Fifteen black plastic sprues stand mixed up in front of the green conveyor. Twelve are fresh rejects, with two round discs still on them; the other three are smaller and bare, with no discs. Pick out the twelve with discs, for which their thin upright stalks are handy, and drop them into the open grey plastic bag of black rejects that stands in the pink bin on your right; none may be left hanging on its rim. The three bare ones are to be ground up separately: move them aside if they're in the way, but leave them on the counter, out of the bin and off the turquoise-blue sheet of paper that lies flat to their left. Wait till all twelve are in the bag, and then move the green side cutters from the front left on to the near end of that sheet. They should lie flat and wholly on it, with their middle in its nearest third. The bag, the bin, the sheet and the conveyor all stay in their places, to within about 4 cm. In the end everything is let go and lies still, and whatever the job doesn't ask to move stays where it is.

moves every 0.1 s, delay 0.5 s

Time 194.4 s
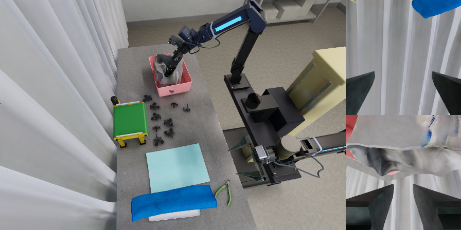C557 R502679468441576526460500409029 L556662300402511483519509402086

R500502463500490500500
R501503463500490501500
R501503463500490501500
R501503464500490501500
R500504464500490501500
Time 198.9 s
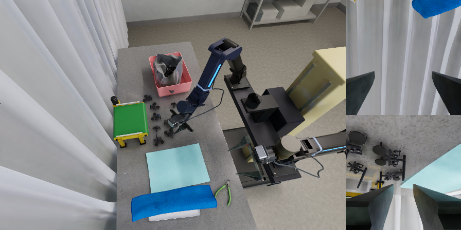C557 R502719361450576459563500422029 L556662300402511483519509402086

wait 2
R496510497
R493521494501499500500
R493525494
R493522494
R494511495500499501470
R497503498500499501470
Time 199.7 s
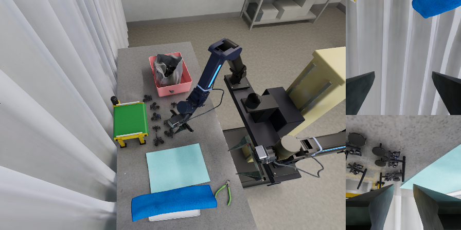C557 R501720361450576460563500422029 L556662300402511483519509402086

R499498499500499501484
hold
hold
hold
R500488501
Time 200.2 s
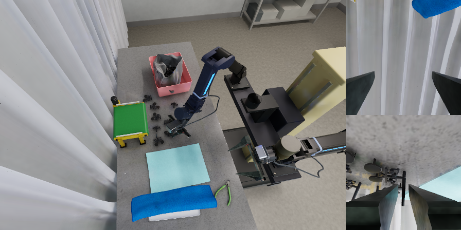C557 R499729359450577460563500422004 L556662300402511483519509402086

R499476502
R498459510500501500496
R498451519500502500496
R497450530500504499496
R497452538500505498496
R497457545501507498496
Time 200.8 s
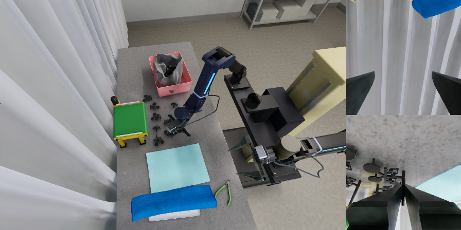C557 R499725359450577460563501422004 L556662300402511483519509402086

R497461548501508498496
R497468546501508498496
R497473543500509498496
R498479538500509498496
R498482535500509499496
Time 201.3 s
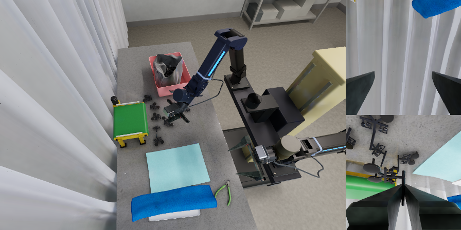C557 R495701373446576464556501417004 L556662300402511483519509402086

R498484534500509499496
R498484535500509499496
R497485535499510499496
R497485535499510499496
R496485536499510499496
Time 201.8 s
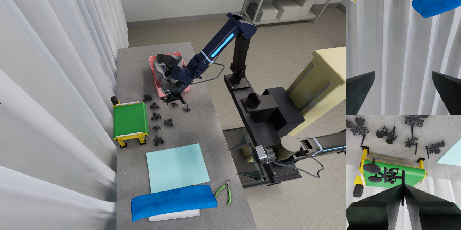C557 R492688393441576473543501410004 L556662300402511483519509402086

R495484536499510500496
R495485536499510500496
R495487535500510500496
R495487536500510500496
R495488536499510500496
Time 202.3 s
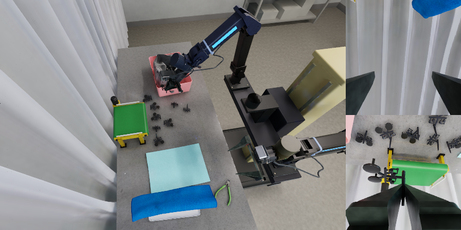C557 R490682410439577482529501404004 L556662300402511483519509402086

R495489537499510501496
R495489537499510501496
R494490537500510501496
R494491537500510500496
R495495537499509500496
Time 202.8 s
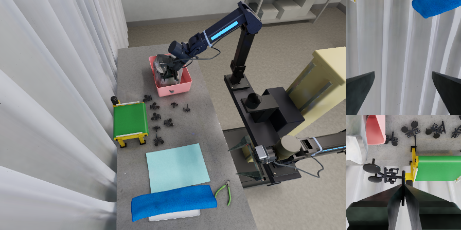C557 R488677427437577492513501401004 L556662300402511483519509402086

R495498537499510499496
R495499537500509500496
R494499537500509500496
R494501538500510500496
R494502537499510500496
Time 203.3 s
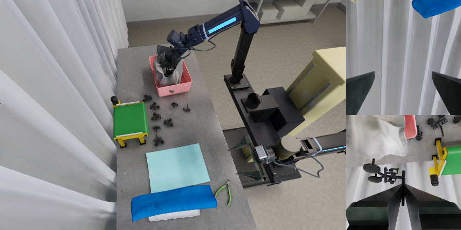C557 R485673446436577503496501400004 L556662300402511483519509402086

R495505535499508500496
R495505532500506501496
R495504523500504501496
R495503517
R495503514
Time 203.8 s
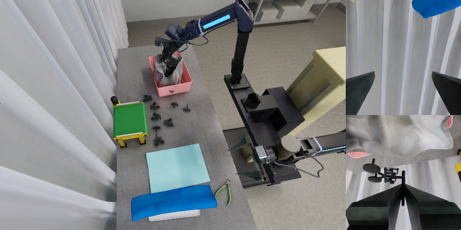C557 R482675463438577513481501402004 L556662300402511483519509402086

R496504513
R496503510
R496501508
R496501507
R497501506500500501496
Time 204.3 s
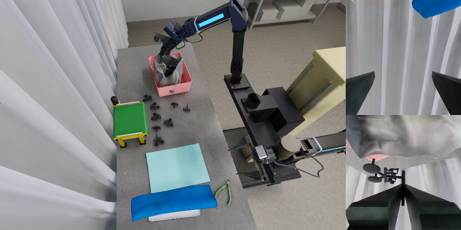C557 R481678475439577518473501404004 L556662300402511483519509402086

R497501506
R497501507
R497500505
R498499502
R498498499
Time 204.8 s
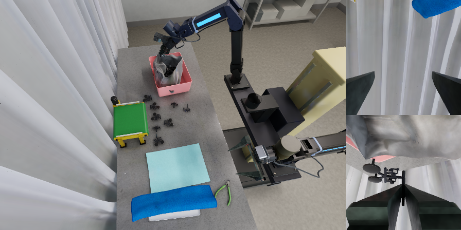C557 R480680479439577518473501404004 L556662300402511483519509402086

R498498499
R498498499
R498498499
R499498500
hold
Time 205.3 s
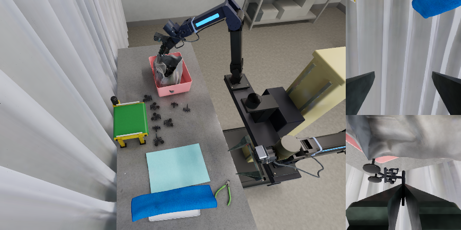C557 R480681481439577518473501404004 L556662300402511483519509402086

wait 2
R500498500500500500527
R500497500500500500527
R501497490500500500519
R503498480500499500500
R504497468500496500500
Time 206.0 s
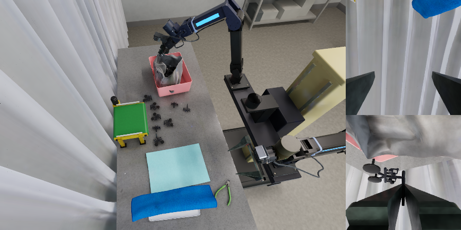C557 R480680481438577518473501404004 L556662300402511483519509402086

R505497465500494500500
R505497463500493500500
R505498463500493500500
R505499463500493500500
R505500464500493501500
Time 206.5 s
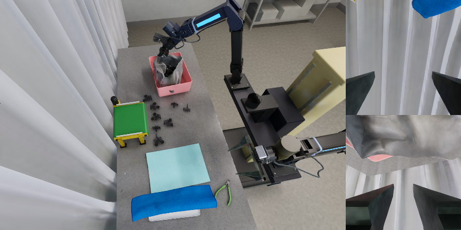C557 R480680474438577515477500403029 L556662300402511483519509402086

R505501464500494501500
R505501463500494501500
R505501463500493500500
R506502464500493500500
R506504465500494501500
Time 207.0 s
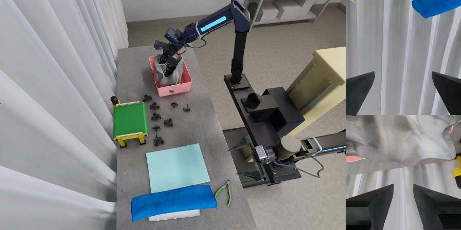C557 R482679456437577506491500400029 L556662300402511483519509402086

R506505465500494501500
R505506465501494501500
R505506465501493501500
R505508465500493501500
R505510466500494500500
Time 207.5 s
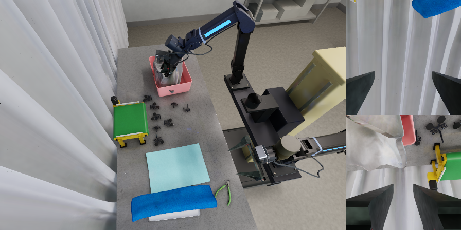C557 R484681437437577496505499400029 L556662300402511483519509402086

R506513466500494500500
R506515467500494500500
R506517468500494500500
R505518468500494500500
R505520469500493500500
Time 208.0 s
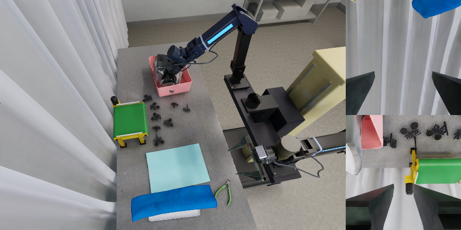C557 R486684420437577488518500402029 L556662300402511483519509402086

R505521471501493501500
R505523472501493501500
R504524472500493501500
R503526475500493501500
R503528475500493500500
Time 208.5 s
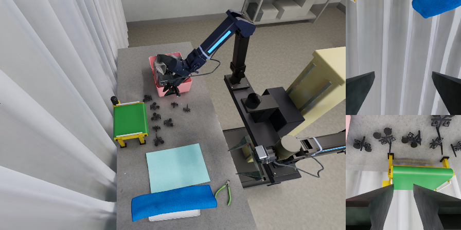C557 R489692403439577479531499405029 L556662300402511483519509402086

R502528479500494500500
R500524483500496501500
R498518487
R498510492
R498508495
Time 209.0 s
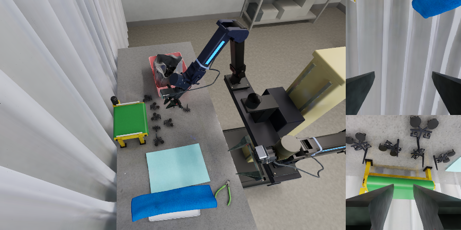C557 R491705391442577473542499409029 L556662300402511483519509402086

R497509497
R498511498
R498510498
R498508499
R499508498
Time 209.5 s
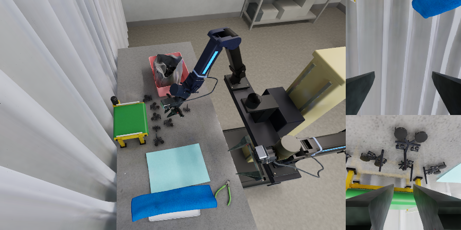C557 R491713385443576470546499411029 L556662300402511483519509402086

R499508498
R498508498
R499505500
R500502501
hold
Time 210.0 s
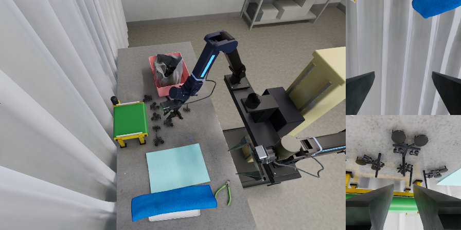C557 R490717383443576470547499411029 L556662300402511483519509402086

R501501502
R501501502
R500501501
R501501501
hold
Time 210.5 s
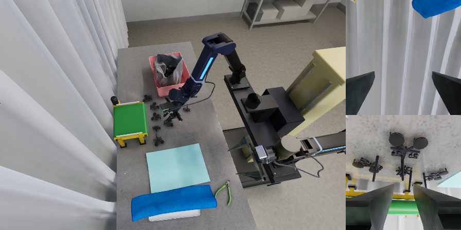C557 R489719382443576470546499411029 L556662300402511483519509402086

R501501501
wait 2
R496511499500499500500
R493521496
R491525495
R490521494
R492511496500499501470
R496503498500499500470
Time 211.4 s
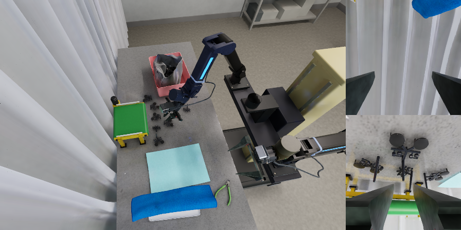C557 R489720382443576470546500411029 L556662300402511483519509402086

R498498498500499500484
hold
hold
hold
R502488501
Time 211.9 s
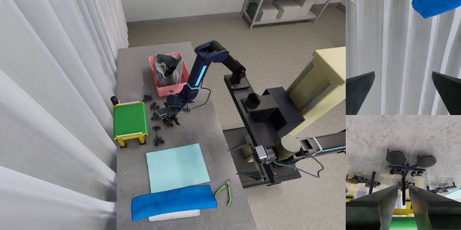C557 R486729381443577471545500411004 L556662300402511483519509402086

R506477503
R507460509
R509451515500501500496
R508447524500504500496
R508447530500505499496
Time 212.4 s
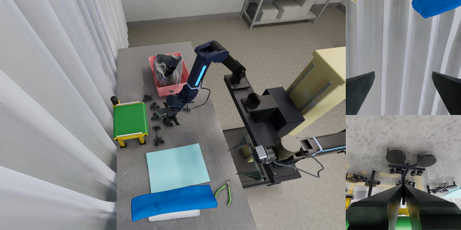C557 R487728381444577471546500411004 L556662300402511483519509402086

R507451537501507499496
R506453541501508498496
R505460543501509498496
R504465543500509498496
R503469541500508499496
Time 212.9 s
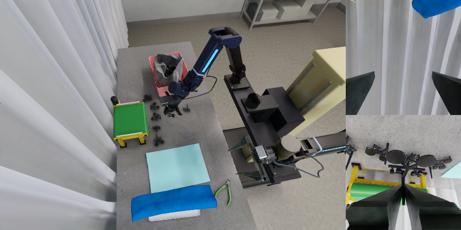C557 R489704389441576473542500409004 L556662300402511483519509402086

R502472541500508500496
R501477538500508500496
R500480535500509500496
R500483533499508500496
R500484535499509500496
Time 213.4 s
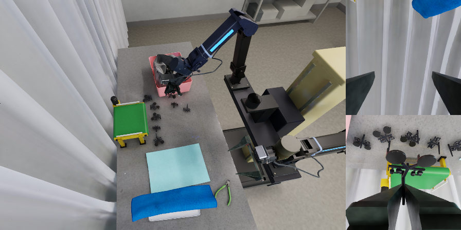C557 R490685410438577483528500404004 L556662300402511483519509402086

R500486536500509500496
R500488535500508501496
R500490536500508501496
R500491537499508501496
R500493537499509501496
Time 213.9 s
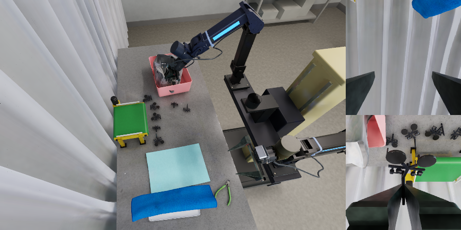C557 R490677428437577492513500401004 L556662300402511483519509402086

R500495536500509501496
R500497536500508501496
R500499537500508501496
R499503537500508500496
R498503536500508501496
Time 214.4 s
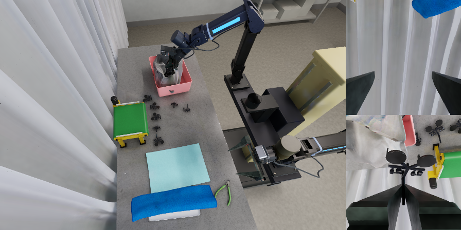C557 R491674446437577502497500400004 L556662300402511483519509402086

R498504535500507501496
R499504531500505502496
R498503522500503502496
R498503517
R498503514
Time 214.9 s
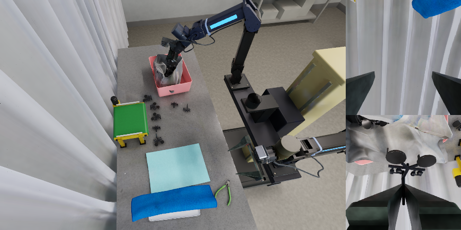C557 R492676464438578512482501402004 L556662300402511483519509402086

R498502514
R497501511
R497500509
R497500508
R497499507500500501496
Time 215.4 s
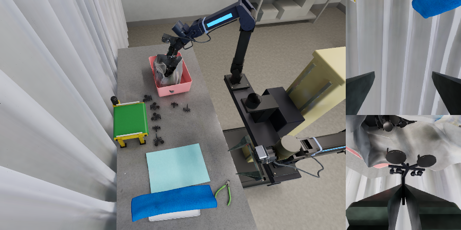C557 R492679475439578516476500403004 L556662300402511483519509402086

R498500507
R498500507
R498500505
R497498502
R497497500
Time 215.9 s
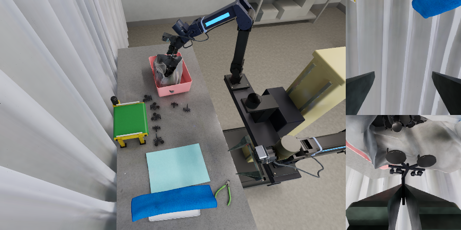C557 R492680480439577516476500403004 L556662300402511483519509402086

R498497500
R498498500
R498498500
R499498501
hold
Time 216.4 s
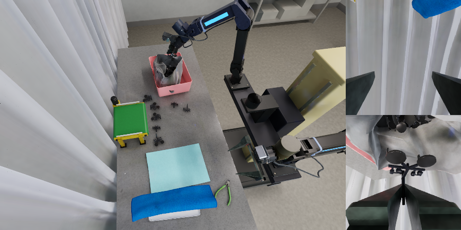C557 R492681482439578516475500403004 L556662300402511483519509402086

hold
hold
hold
R500499500500500500527
R500498500500500500527
